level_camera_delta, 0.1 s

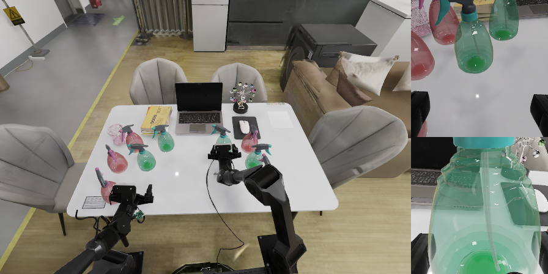R 95 776 607, 4 25 97, 99 -11 -1, 81. L -283 730 362, -4 44 90, 99 12 -1, 89. Camera 864, 0 75 66, 100 0 0

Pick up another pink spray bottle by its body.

R523496526504517509484 L466510487504476491501
